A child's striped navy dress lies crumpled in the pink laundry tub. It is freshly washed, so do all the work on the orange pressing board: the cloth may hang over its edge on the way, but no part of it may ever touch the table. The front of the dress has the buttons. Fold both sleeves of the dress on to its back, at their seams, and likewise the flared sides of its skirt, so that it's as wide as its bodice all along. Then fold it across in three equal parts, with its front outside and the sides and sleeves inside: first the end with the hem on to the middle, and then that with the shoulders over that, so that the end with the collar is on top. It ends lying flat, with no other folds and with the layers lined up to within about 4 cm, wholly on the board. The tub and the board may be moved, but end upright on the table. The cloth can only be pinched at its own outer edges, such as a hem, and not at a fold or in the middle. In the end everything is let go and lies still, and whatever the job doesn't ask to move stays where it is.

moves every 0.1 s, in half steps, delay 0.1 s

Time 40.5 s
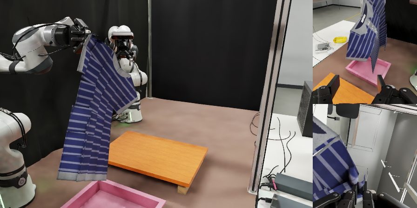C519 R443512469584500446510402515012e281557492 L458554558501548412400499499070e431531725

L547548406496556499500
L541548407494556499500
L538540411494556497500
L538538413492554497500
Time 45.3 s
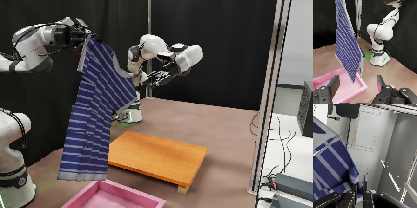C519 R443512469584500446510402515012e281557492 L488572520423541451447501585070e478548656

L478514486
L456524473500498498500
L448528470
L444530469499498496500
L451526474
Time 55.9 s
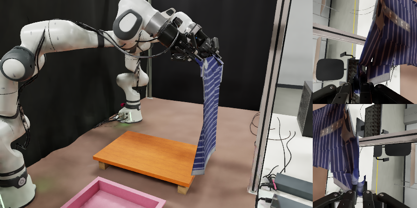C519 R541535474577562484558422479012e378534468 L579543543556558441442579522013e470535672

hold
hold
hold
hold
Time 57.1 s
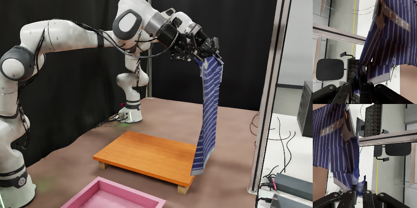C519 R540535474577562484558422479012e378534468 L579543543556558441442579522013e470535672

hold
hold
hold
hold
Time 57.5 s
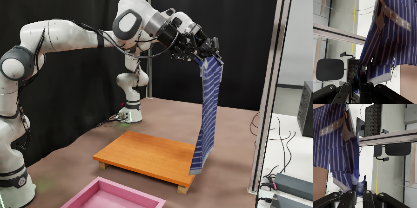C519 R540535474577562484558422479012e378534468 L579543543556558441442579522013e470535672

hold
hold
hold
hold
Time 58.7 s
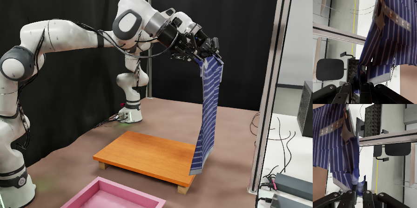C519 R540535474577561484558421479012e378534468 L579543543556558441442579522013e470535672

hold
hold
hold
hold
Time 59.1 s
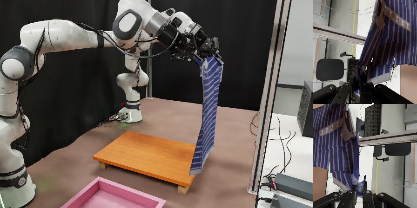C519 R540535474577561484558421479012e378534468 L579543543556558441442579522013e470535672

hold
hold
hold
hold
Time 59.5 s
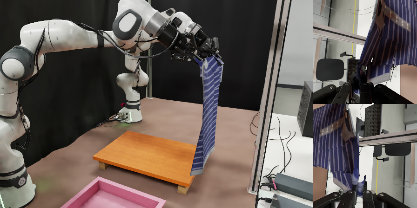C519 R540535474577561484558421479012e378534467 L579543543556558441442579522013e470535672

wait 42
R501530494 L501528494
R502558488502500502490 L502556488502500500490
R501586482 L503580482
R496572483 L505564483
R483574489504502503490 L500566486498500498490
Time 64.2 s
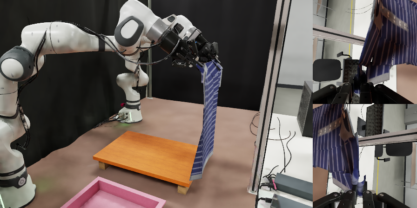C519 R542542472577562485558422479012e378534467 L578551543555560442441577524013e470535672

R470574497 L496568489498498498490
R464566500 L495558493
R439550517 L474544512496498499490
R418534532501504504490 L453528529
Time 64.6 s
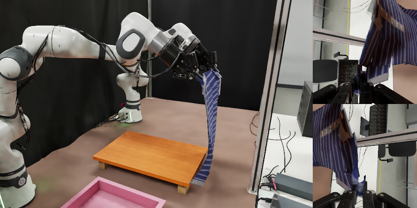C519 R542554472577562486559422477012e376533467 L577561542555561443442577526013e470534672

R409520539 L441514542496498501490
R400510547 L429506556495498503490
R396508555 L426502563493498505490
R394508559 L423502569493498505490
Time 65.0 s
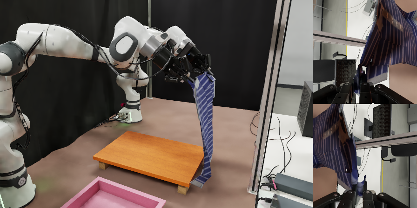C519 R533557478576564486560423476012e368530469 L569565546555562444442577528013e467531679

R415508542 L441502554493498505490
R413514539500504502490 L440508551493498505490
R411520537 L438516549493498505490
R407524542 L430520550493498505490
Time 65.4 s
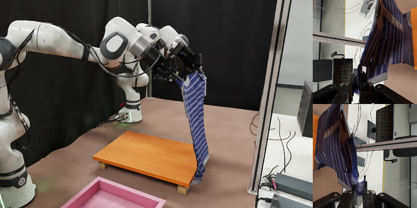C519 R523558485575564486560424475012e358527471 L560565554554562444442576529013e465527691

R400532543500502502490 L422526549493500505490
R397536541 L420530546493500507490
R393540536500504502490 L422534547493498507490
R394546530 L427540543493496505490
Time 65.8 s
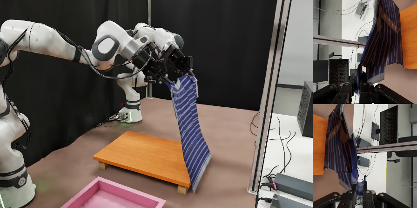C519 R512563492575565486561425475012e348526474 L548570560553563443442576530013e463526702

R395552526 L431546540493496505490
R397554525500504500490 L434548536493496505490
R419540514 L457534528493496505490
R421540514 L460534526493496505490
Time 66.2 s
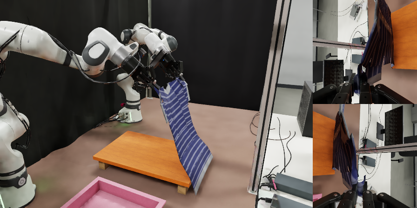C519 R500570498574566486561426474012e338526476 L535577565552564444442575531013e460525710

R421542516500502500490 L458536526491496505490
R414550521 L449544527491496507490
R429538515 L462534521491494507490
R427542515500502498490 L462536523493494507490
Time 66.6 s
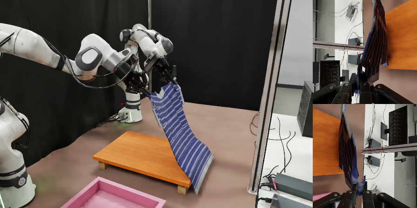C519 R491577501573567486562426473012e331526477 L527584569552564444442575532013e458525714

R427544517 L462538525493494507490
R420554520500504498490 L456546526493494505490
R433542514 L467534519493496505490
R433544514 L464538521493496507490
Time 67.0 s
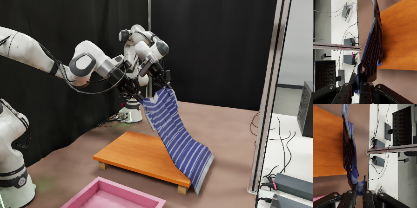C519 R482585504573567487562427472012e324528478 L519591572552565445442574533013e455526718

R433546514500502498490 L464540521491494507490
R426556519 L458548524491494507490
R439542513 L469536518491494507490
R437544515 L465538519493496507490
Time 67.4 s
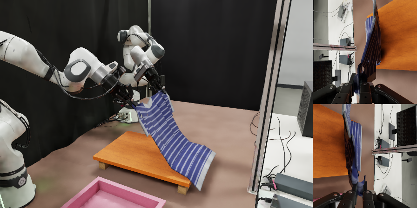C519 R474593508573568487563427471012e318529479 L511599576552565445442574534013e453526720

R437546515500504498490 L465540519493494509490
R432556518 L456548522493494509490
R446542512 L467536515491494509490
R444544512 L465540515491496509490
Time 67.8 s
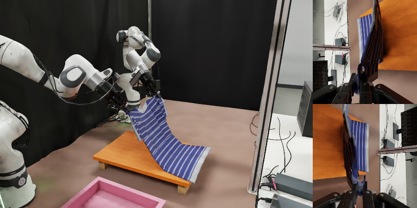C519 R466602511572568488563428470012e313531480 L504607580552566446442574534013e450526721

R444548512 L465542515491494509490
R439558517501502496490 L459552518493494509490
R450544511 L468538511493494509490
R450546509 L468540511493496509490
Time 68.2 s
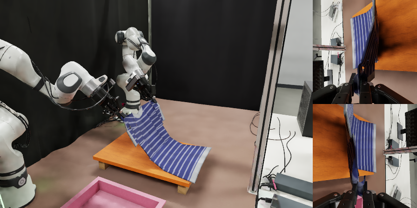C519 R459611515572569488563429470012e310533482 L498616583552567446442573535013e448526721

R452550509 L468544511491494509490
R447560514499502496490 L461554514491494509490
R458546508 L468542509493494509490
R461546504 L463546506492494511490
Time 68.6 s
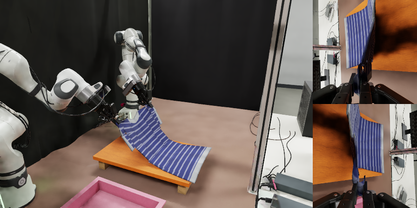C519 R452621518571570489564430469012e307534484 L492624587552566446442574535013e446526721

R461548504497502495490 L463550506494494511490
R456558507e473520528 L458560508494494511490
R465544503 L467548503494494511490
R465546505497502495490 L465550503497494510490
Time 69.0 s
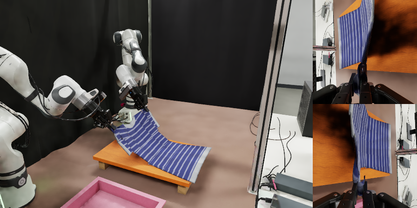C519 R445630521571570490565430469012e305536486 L485633591551567446442573535013e445526720

R463548506 L463554504497492510490
R458556512496502497490 L454562507499492508490
R469542505497502495490 L463550502497492508490
R467542507495502495490 L457552502499492508490
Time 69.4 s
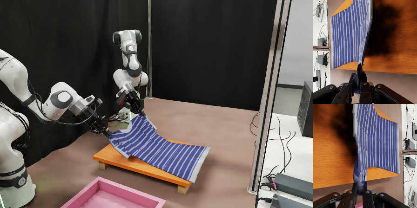C519 R438639524570571490566431470012e304537489 L480642594551568447441572537013e444526717

R466544509495502495490 L451554503499492508490
R460550512494502497490 L445558506499492508490
R470540510494502497490 L451550501499494508490
R475534506497502495490 L454546499499494508490
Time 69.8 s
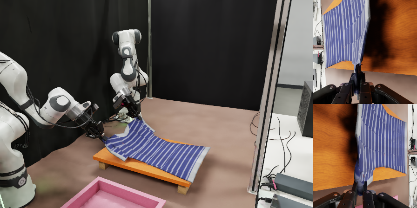C519 R431648527569572489567432471012e302539492 L474650598552569449442572538013e444526713

R481528505497504495490 L460538496499492508490
R483526505e491514519 L462534494499492508490
R487522504497502495490e491512517 L463532492498492510490
R490516502 L467528493497492510490
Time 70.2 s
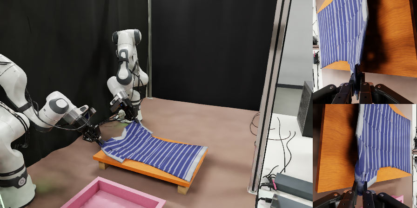C519 R427654529568572488567432471012e302540494 L469655600553569451442571539013e445525709

R493514503 L469522491497492510490
R495512503 L473520490497492510490
R496512501496502497490 L474518488497492510490
R498512502 L474516488497492510490
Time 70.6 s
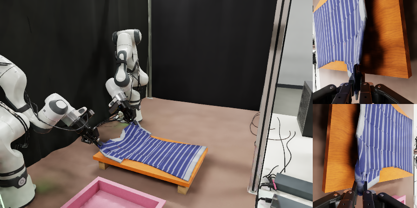C519 R424657529569572488567431472012e301541495 L467659601553570452442571540013e445525706

R497510504 L474516488497494510490
R500508502 L476512486497494510490
R504502503 L480508485495492509490
R506498501e505500505 L482504483495492509490
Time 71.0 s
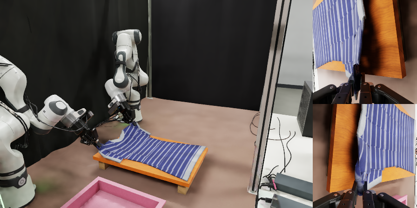C519 R423659530568572487567431472012e301541496 L465661602552571452442570540013e445525705

R508496501e505498505 L483502481495492509490
R508496501 L483502481495494509490
R510494502 L485502481495494509490
R510494502 L485500481497494508490
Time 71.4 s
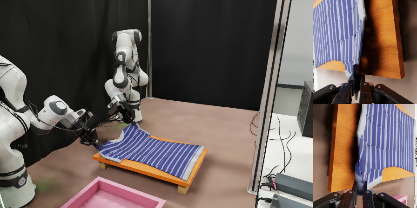C519 R423659530569571487567431472012e301541496 L465661602552571452441570539013e446525704

R508494501 L490500484497496506490
R504498501 L496502489
R500500498 L501502496
hold
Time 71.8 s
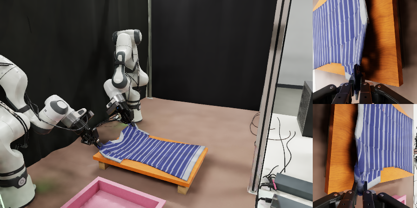C519 R424658530569571487566430472012e301541497 L463661600551571452438569537013e446525703

hold
hold
hold
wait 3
R498500502500500502523 L502498502500500498522
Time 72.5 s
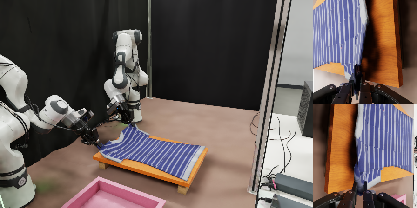C519 R424658530569571486566430472012e302541496 L463661600551572452437569537013e446525702

R500500500500500502523 L502498502500500498522
R500500502500500502522 L502498502500500498521
R500498502500500500512 L500498502500502500513
hold
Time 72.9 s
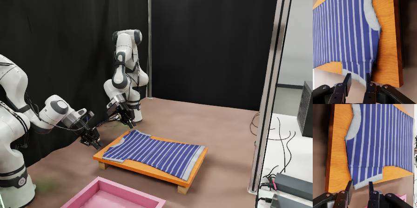C519 R424659530569571486566430472033e302541496 L463661600551571452438569536032e446525702

hold
hold
hold
hold
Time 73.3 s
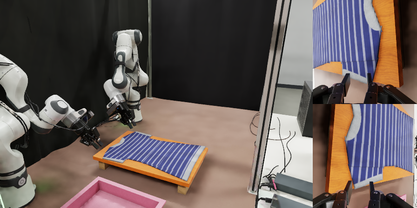C519 R424658530569571486566430472034e302541496 L463661600551571452438569536034e446525702

hold
hold
hold
R484470500496502501500 L486472514509500497500
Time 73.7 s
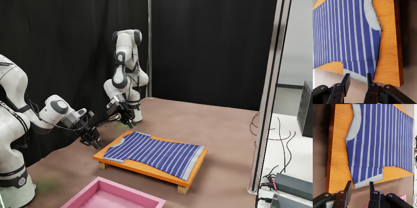C519 R424658530569571486566430472034e302541495 L463661600552571452438569536034e446525703

R465440503493502503500 L471442528515498494500
R484436496498512502500 L476432525507488497500
R510448489506520501500 L489428517492482497500
R549470471510530498500 L512444512482474497500
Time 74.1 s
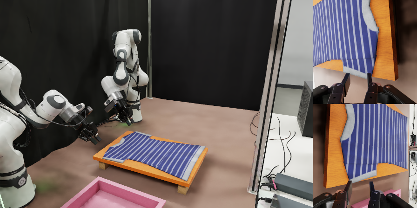C519 R422650530569570482564429470034e300538486 L460655602552574457437567538034e444526710

R577478457515538496500 L525464508480468501500
R573486463513534496500e539494550 L523480506484470502500
R574490467515536494500 L522486501481468505500
R573494473517538493500 L523488497479466507500
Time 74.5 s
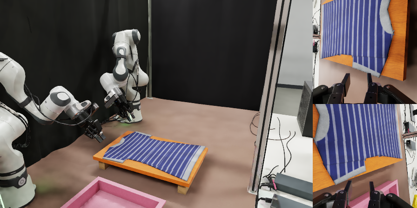C519 R431646524567570475556430456034e303538489 L462649602556570457433570525034e443526717

R562498479513530492500 L521488497481468505500
R568498476515532492500 L523486493481466505500
R575498473515534492500 L524484489479464507500
R566498480515530494500 L520484487481470505500
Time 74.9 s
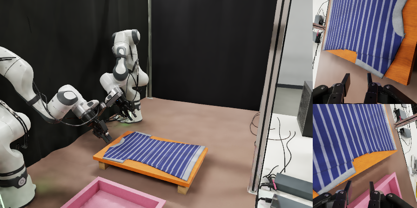C519 R440644519565569469544432442034e309537496 L464648602559569458428569510034e442526718

R572502477517532496500 L521488485480468509500
R579506476519534497500 L523490483480466511500
R566508480516530498500 L521494485484470510500
R572514477520530501500e599480513 L521498483486468512500
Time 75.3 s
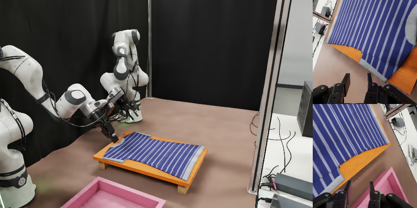C519 R451643514562570464532436430034e317537502 L467646601561568459425565495034e442527717

R577516475522532503500e613476499 L521504483485466516500
R568518482519528505500 L519508485488470514500
R574520481523530506500 L521514483487468516500
R580520480525532506500 L521518481489468521500
